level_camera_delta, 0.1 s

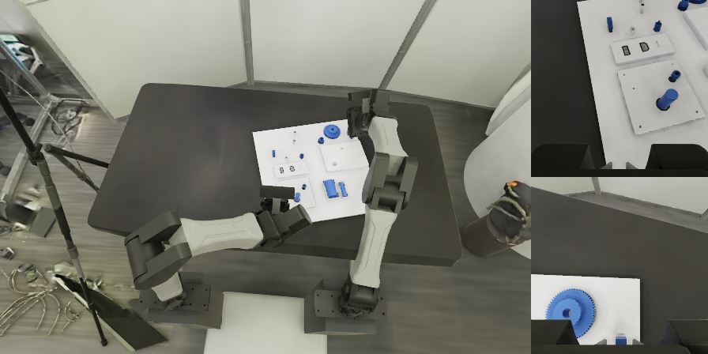R 319 900 661, -14 77 62, 98 1 21, 28. L 29 883 322, 5 71 71, 100 0 -8, 15. Camera 934, 0 88 47, 100 0 0

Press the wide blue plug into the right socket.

R501501499500501500498 L500500500500500500499
